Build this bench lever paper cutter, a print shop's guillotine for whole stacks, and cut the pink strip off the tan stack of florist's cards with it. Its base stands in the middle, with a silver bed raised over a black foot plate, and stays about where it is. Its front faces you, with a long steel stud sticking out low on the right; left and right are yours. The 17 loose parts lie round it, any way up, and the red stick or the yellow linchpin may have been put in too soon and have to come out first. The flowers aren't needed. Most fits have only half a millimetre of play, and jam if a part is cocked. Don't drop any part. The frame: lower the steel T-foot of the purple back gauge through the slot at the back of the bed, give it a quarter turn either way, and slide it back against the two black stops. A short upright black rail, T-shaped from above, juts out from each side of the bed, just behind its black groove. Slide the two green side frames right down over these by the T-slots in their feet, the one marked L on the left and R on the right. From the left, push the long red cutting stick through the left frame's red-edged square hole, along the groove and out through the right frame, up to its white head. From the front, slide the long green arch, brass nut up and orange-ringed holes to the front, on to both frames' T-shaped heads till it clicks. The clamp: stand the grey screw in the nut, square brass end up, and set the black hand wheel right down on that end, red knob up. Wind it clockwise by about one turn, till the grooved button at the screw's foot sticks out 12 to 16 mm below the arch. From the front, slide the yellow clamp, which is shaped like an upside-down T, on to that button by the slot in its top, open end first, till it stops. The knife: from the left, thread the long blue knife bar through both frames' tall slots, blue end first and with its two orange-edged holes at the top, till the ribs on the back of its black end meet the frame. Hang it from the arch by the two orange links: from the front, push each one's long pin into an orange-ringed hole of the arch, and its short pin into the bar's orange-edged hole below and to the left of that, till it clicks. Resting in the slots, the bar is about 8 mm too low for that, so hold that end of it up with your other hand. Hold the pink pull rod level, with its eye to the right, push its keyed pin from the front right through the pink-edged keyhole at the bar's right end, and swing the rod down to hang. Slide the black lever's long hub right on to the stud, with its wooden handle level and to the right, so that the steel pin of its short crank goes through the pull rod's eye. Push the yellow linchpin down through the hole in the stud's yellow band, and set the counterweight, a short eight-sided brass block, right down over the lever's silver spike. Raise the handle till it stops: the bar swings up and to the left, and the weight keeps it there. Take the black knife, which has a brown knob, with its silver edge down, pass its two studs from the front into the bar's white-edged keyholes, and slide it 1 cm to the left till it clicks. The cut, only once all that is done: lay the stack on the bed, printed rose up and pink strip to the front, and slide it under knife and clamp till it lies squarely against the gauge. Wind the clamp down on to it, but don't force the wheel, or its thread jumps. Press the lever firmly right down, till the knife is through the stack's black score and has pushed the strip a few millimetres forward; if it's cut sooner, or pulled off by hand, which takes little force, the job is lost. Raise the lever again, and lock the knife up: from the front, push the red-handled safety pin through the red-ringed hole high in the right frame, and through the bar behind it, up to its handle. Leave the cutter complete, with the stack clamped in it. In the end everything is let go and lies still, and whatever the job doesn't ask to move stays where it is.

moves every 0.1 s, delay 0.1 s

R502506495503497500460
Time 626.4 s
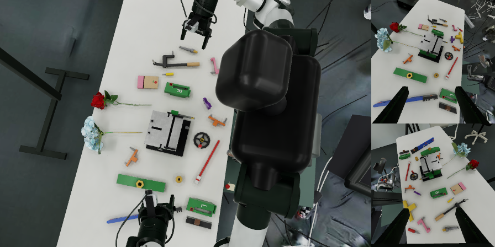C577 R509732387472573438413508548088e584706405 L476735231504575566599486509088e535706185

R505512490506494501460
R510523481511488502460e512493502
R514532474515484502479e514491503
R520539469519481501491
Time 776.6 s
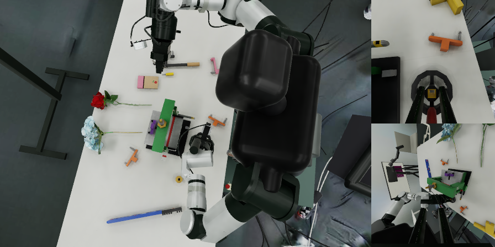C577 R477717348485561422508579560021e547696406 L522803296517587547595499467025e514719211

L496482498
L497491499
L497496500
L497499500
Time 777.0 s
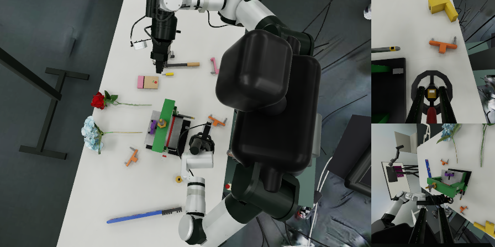C577 R477717348485561422508579560021e547696406 L522797296517587547594500467025e512716208

L497499500
L497499500
L497499500
L497499500
L497499500
L498499501
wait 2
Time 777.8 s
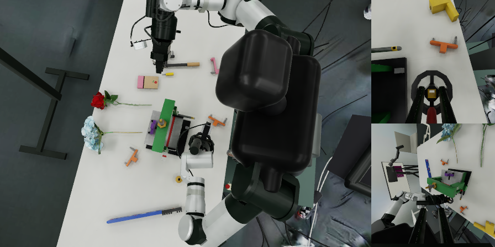C577 R477717348485561422508579560021e547696406 L521797296516587547595500467025e512716208

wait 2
L497491501500499500490
L495483501500498500490
L488465503501496500490
L485452503501494500490
L481442505501494501490
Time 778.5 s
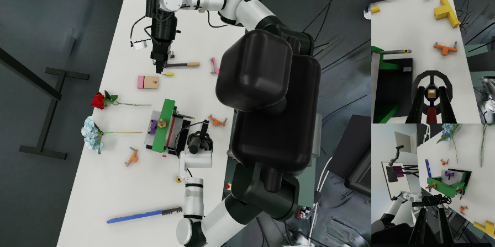C577 R477717348485561422508579560021e547696406 L518787296514587548596499472025e510712206

L481439505500494500490
L479437506501494501490
L479438505501493501490
L480438505500493501490
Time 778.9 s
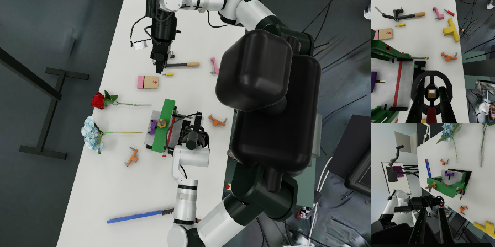C577 R477717348485561422508579560021e547696406 L510762298510587549598499482025e503703204

L480437506500494501490
L479438506501494501490
L478441505501493501490
L475453506501492501490
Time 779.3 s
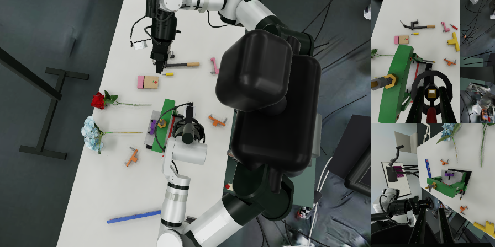C577 R477717348485561422508579560021e547696406 L503737300505587549600498492025e494692206

L471464507501490501490
L462483508500486500490
L456497510500484500490
L459508510499484500490
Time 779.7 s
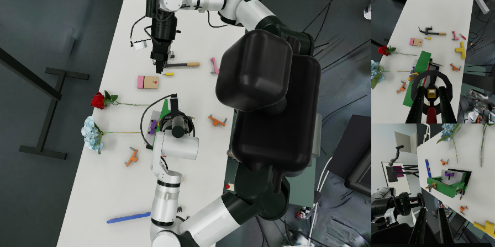C577 R477717348485561422508579560021e547696406 L489726303496586550600499509025e490685210

L463512508499486499490
L474510506500490499490
L483507504500493500490
L493504503
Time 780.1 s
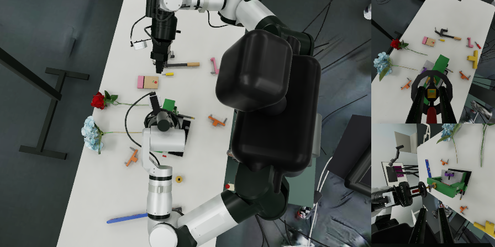C577 R477717348485561422508579560021e547696406 L476729306487587548596499527025e488687213

L498502501
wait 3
L501502500
L502502500
L502503500500501501490
L502503499
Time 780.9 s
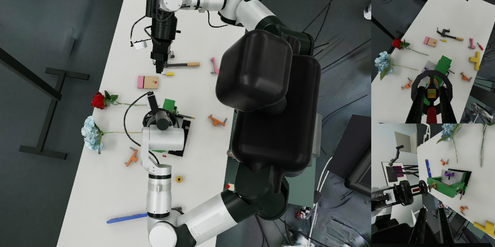C577 R477717348485561422508579560021e547696406 L475730306486587548596500529025e488687214

L502504499
L501504499500501501490
L502504498
L502502498
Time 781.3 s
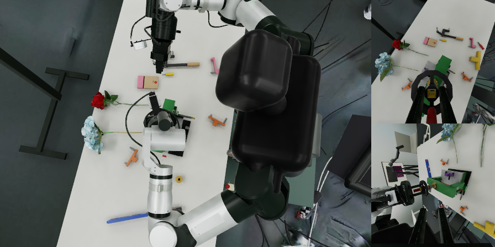C577 R477717348485561422508579560021e547696406 L475731306486586548596501527025e489688214

L500502499
L500503499
L500504499
L500504499
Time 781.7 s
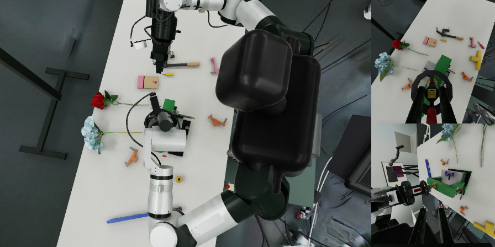C577 R477717348485561422508579560021e547696406 L475731306486586548596501527025e489688214

L500504499
L500504499
L500504500
L500504500
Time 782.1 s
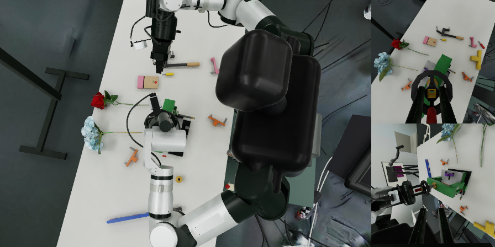C577 R477717348485561422508579560021e547696406 L475732306485586548596501527025e489688213

L501504500
L501505500
L501504500
L501504500
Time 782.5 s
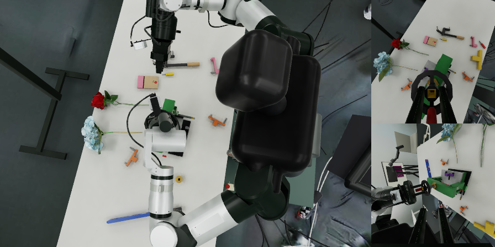C577 R477717348485561422508579560021e547696406 L475733306485587548596501527025e489689213

L500504500
L501504500
L501504500
L501504500
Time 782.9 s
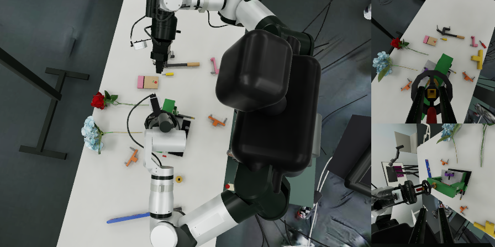C577 R477717348485561422508579560021e547696406 L475734306485587548596501527025e490689213

L501504500
L500504500
L500504500
L501504500
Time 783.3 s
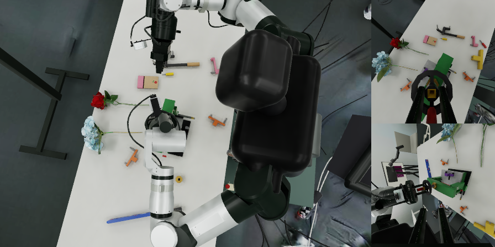C577 R477717348485561422508579560021e547696406 L475736306485587548596501527025e490690213

L501504500
L501504500
L501504500
L501504500
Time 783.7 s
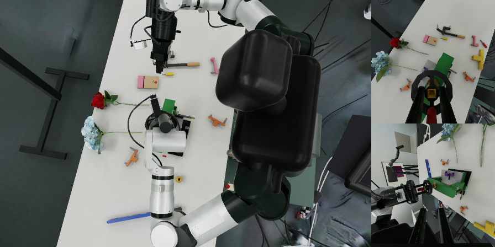C577 R477717348485561422508579560021e547696406 L475737306485587548596501527025e490690213

L501504500
L500504500
L500504500
L501504500
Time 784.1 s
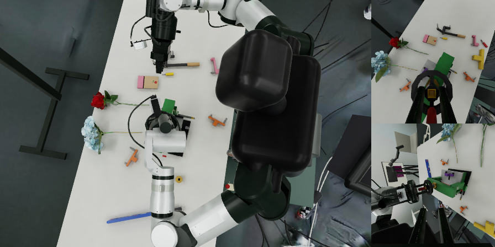C577 R477717348485561422508579560021e547696406 L475738306485587548596501527025e490691213

L501504500
L501504500
L501504500
L501504499
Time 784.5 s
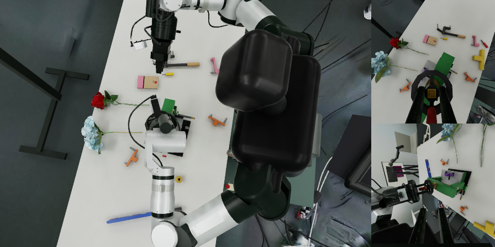C577 R477717348485561422508579560021e547696406 L475738306485586548596501527025e490691213

L500500500
L500500500500500500490
hold
hold
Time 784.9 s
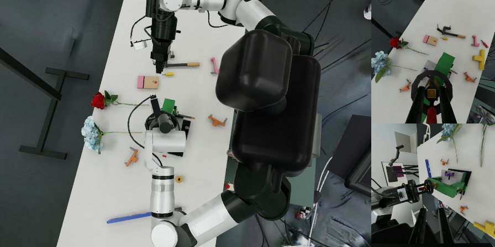C577 R477717348485561422508579560021e547696406 L475738306485586548596501527025e490691213

L501501500500500500514
L501501500500500500512
L500501500500500500510
hold
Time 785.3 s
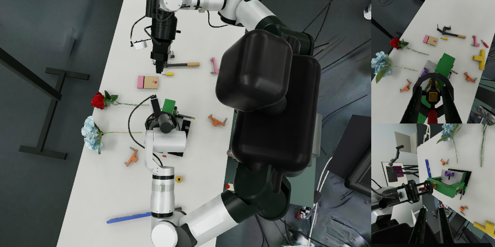C577 R477717348485561422508579560021e547696406 L475738306485586548596502527036e490691213

hold
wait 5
R502502499502499504500 L502493496
R503505498504497507500 L503485492
R506510497508494514500 L504472483498502499500
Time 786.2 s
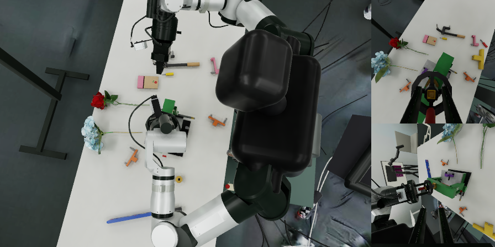C577 R477718348484562423505578562021e548696406 L476737305485586548596501527036e490690212

R508513495511492519500 L505464476495505499500
R511516494513490522500 L503471477491510499506
R511517493513490523500 L503482481489513498506
R512518493513490523500 L501490487491509499500
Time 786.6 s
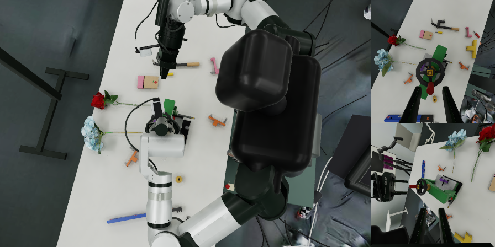C577 R480723345474568431475564572021e554698408 L479727297493591541599500516040e489681209

R513518493514489523500 L500493492494506500500
R513518493514489523500 L500497496497503499500
R512517493513490524500 L499498499
R513518492513490523500
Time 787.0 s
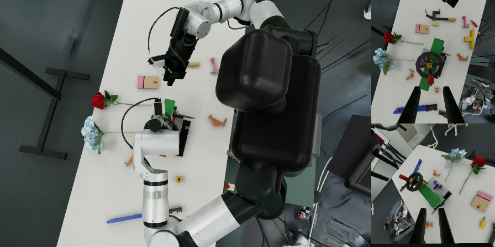C577 R484730342460569440445534576021e564701408 L479724294497594534600500508041e488678210

R514519491513489523500
R514519490513489523500e532516491
R514519491513490522500e534517488
R514518490512490522500
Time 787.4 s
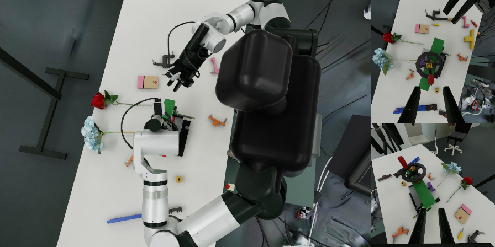C577 R488737339444564447428495569021e576706406 L479724294497594534600500508041e488678210

R514519490512489522500
R515520490512489522500
R515519490512490522500
R515519490512490522500
